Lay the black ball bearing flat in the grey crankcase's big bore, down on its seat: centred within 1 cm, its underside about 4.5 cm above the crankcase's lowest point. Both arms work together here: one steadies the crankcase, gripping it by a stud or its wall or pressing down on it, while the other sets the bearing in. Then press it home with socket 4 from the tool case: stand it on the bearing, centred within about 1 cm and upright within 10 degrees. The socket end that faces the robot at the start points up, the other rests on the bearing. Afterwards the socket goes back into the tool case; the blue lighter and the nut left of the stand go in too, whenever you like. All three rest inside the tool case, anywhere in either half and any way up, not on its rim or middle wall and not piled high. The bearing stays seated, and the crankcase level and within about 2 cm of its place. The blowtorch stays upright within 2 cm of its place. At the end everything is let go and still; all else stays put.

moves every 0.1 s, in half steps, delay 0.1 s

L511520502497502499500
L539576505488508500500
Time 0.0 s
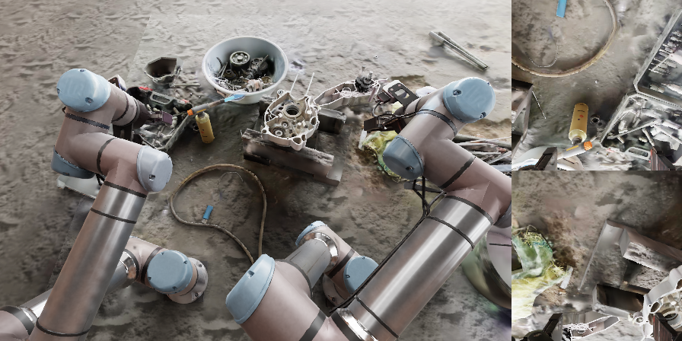C561 R589656369499587548400499501088 L422655375501588548400500502088

L579660501476516499500
L617750486462524501500
L603720483465522501500
L616774451457526504500
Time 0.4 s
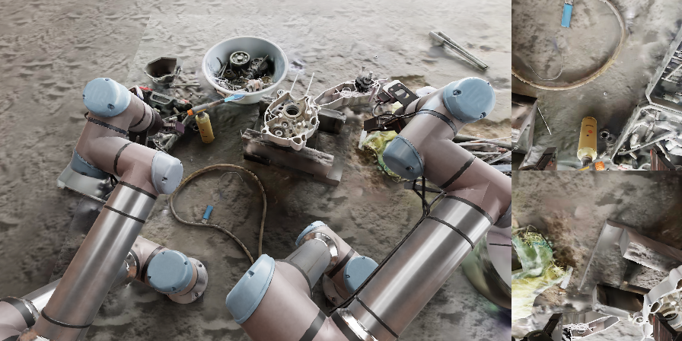C561 R589656369499587548400499501088 L430671375503592540400500508088

L583706456468518502500
L589752421460522505500
L563692433470518505500
L562730398462522508500
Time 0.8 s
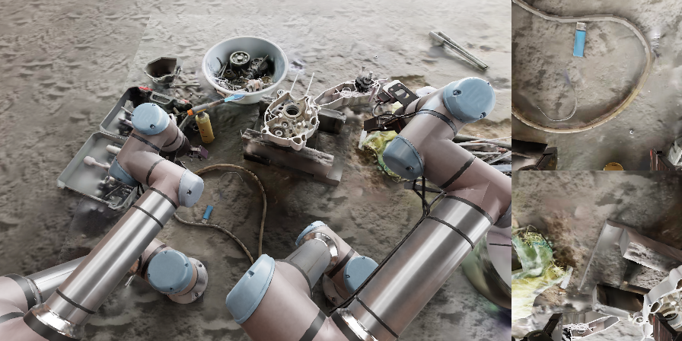C561 R589656369499587548400499501088 L441700370505597525401501517088

L548744371460522512500
L533696390466518510500
L520684384467518512500
L507640405475514509500
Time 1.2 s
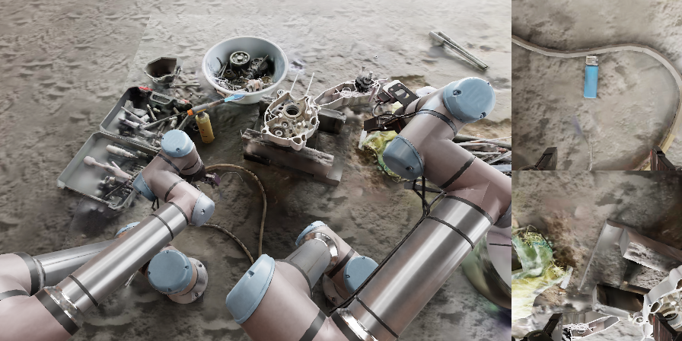C561 R589656369499587548400499501088 L448726357503599510403501525088

L503598431483510506500
L499562455489506505500
L500534474494502502500
L500516488
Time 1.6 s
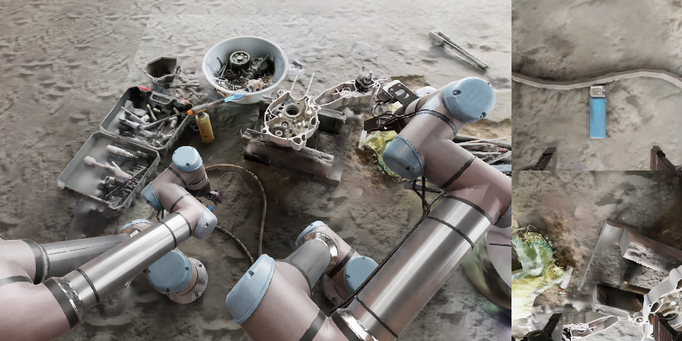C561 R589656369499587548400499501088 L449740348500600501405500530088

L500508493
L501504497
hold
hold
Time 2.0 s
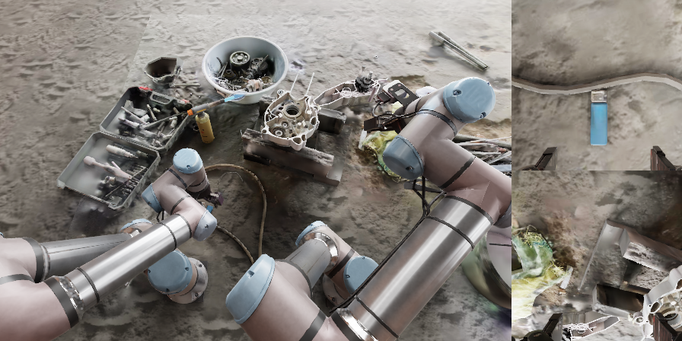C561 R589656369499587548400499501088 L449741347500600500405500530088

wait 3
L501520497
L502564489
L498604475
L496614469
L494590473
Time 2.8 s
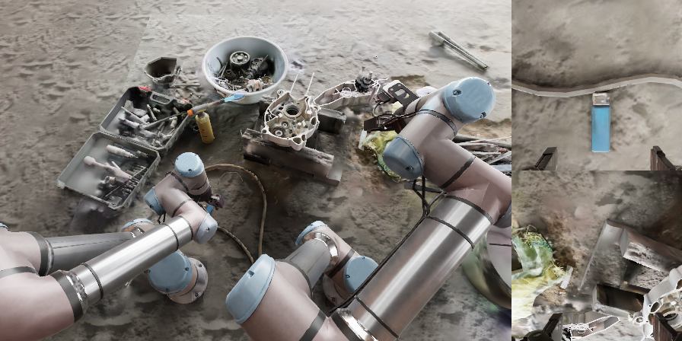C561 R589656369499587548400499501088 L449747346500600500404500530088

L494560480
L495532489
L498516494
L498506497
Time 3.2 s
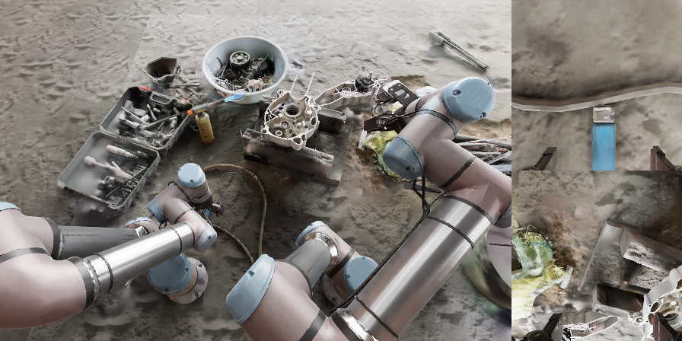C561 R589656369499587548400499501088 L448756343500600500404500530088

hold
hold
hold
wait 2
L501500502500500500460
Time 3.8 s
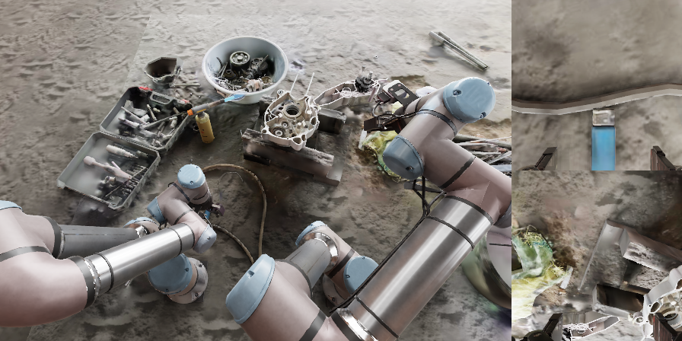C561 R589656369499587548400499501088 L448757343500600500404500530088

L500500500500500500460
L500500500500500500460
hold
L501498502500500500460
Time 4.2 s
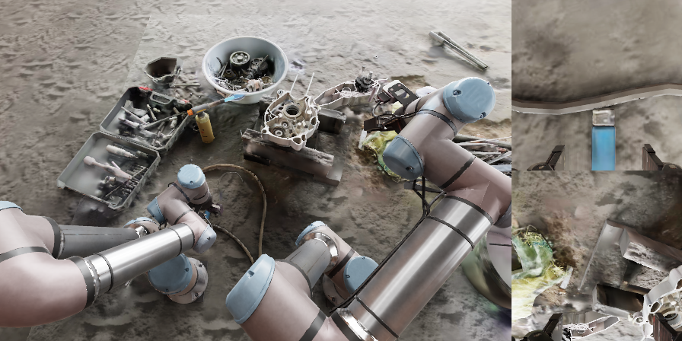C561 R589656369499587548400499501088 L448757343500600500404500530067

L500498500500500500460
L501498502500500500460
L501498502500500500460
L501498502500500500462
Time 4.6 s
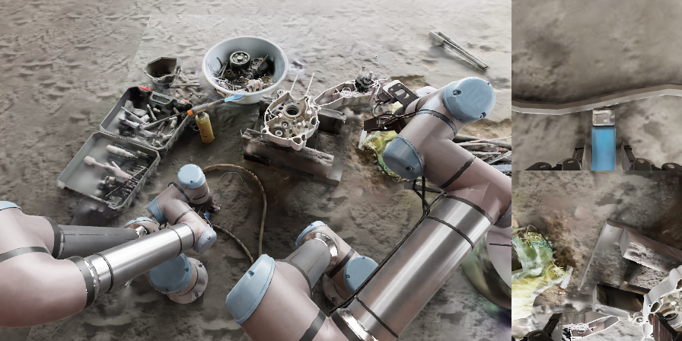C561 R589656369499587548400499501088 L448757343500600500404500530031

L500500500500500500476
L500488500500500500479
L500476500500500500479
L500464500500500500479
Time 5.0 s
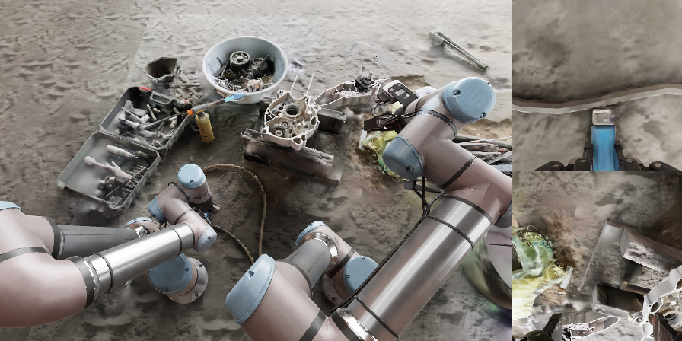C561 R589656369499587548400499501088 L448756343500600500405500530021

L500466500
L500476500
L499486498
L499492498
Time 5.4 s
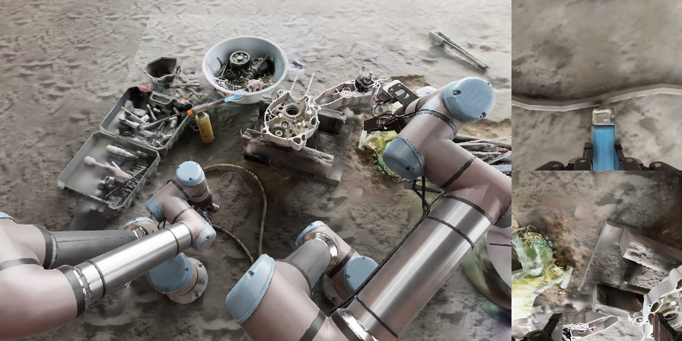C561 R589656369499587548400499501088 L448752343500600500405500530021

hold
hold
hold
L499498506
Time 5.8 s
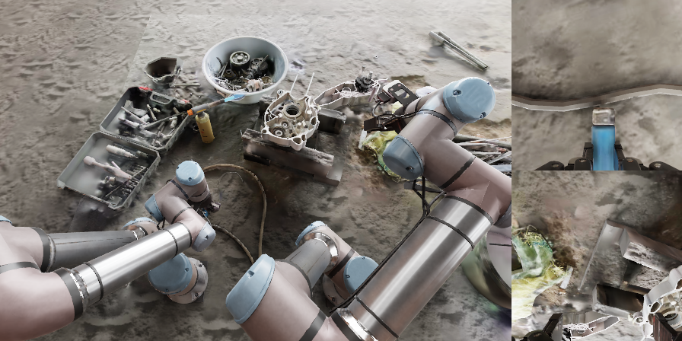C561 R589656369499587548400499501088 L448752343500600500405500530021

L495492518500494500490
L485482539500488500490
L471472562500480500490
L452462588500472500490
